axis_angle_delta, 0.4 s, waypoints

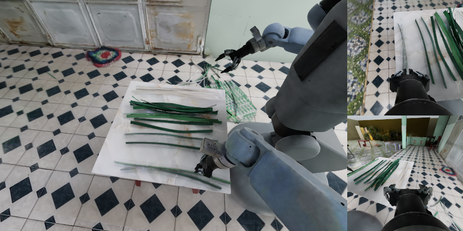R 302 -335 142, 79 21 -57, 27 -96 1, 103. L 386 223 39, 35 -4 -94, -12 -99 0, 12. Camera 448 457 722, 7 -59 -80, -99 -13 0

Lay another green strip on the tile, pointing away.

left position: 0.0 0.3 -2.3; rotation: 0.57 0.56 0.60 0.4; gripper: 1.3
